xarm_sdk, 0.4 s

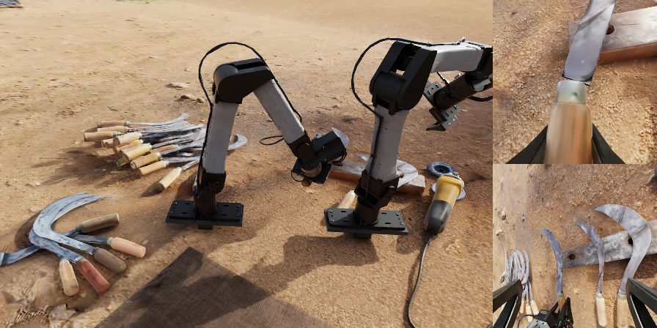R 233 -386 276, 61 28 -74, -46 -64 -62, 97. L 194 -96 76, 70 -20 -68, -39 -91 -14, 29. Camera -742 54 701, 84 6 -54, 7 -100 0
right.set_servo_cartesian([233.4, -386.2, 276.2, -140.1, -14.8, -48.0])
right.set_gripper_position(844)
left.set_servo_cartesian([194.0, -96.2, 75.8, -168.6, -45.7, -31.6])
left.set_gripper_position(255)

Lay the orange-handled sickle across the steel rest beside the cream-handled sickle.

right.set_servo_cartesian([233.4, -386.1, 276.2, -140.1, -14.8, -48.0])
right.set_gripper_position(850)
left.set_servo_cartesian([197.5, -107.3, 36.6, -169.5, -44.0, -28.5])
left.set_gripper_position(0)
